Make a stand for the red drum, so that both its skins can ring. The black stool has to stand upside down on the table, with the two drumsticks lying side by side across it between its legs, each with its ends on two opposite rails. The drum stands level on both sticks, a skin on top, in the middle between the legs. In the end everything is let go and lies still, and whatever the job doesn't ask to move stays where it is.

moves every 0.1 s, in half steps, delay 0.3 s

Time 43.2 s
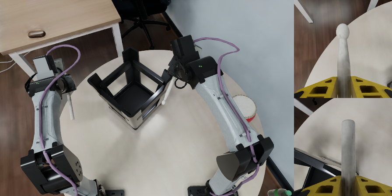C560 R522651370496576565588534466012 L409667365482578560596500529013

R413556503496542511490 L576450511494534501504
R425566495496542509490 L577456509494534501500
R451562488495536505490 L572466504494530501490
R469552488496532503490 L569472500494528501490
R491530496502524502490 L559476498496524501504
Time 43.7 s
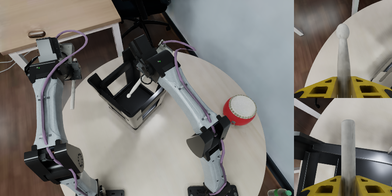C560 R496658375500577564578540452012 L422654371493577563600503508013

R502514502506518501490 L551478498496520501500
R507502505506512501490 L536482497498514500490
R505492505508506500504 L528484496498510500490
R504480507511504502500 L516486497500506500504
R503480505510504500490 L510486498
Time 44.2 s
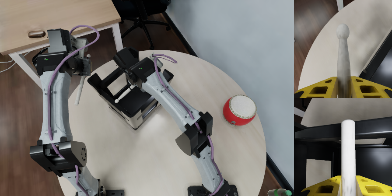C560 R490670372508581559570537439012 L434651373502580561600504492013

R503474505511502502490 L506484499502504500490
R503472505511502502504 L504484499
R503474504509502502500 L504484499504502499504
R502476502507502503490 L504484499
R502480500 L504484499504502499490
